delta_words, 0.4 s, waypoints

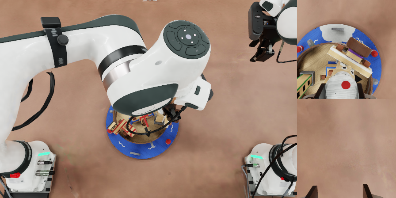R 401 577 386, 0 100 0, 16 0 99, 65. L 47 551 161, -1 100 0, 38 0 -92, 46. Camera 849, 0 95 32, 100 0 0

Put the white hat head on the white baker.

R down 1 tipaway 0 open 1 L right 1 down 1 near 1 tipaway 0 open 24
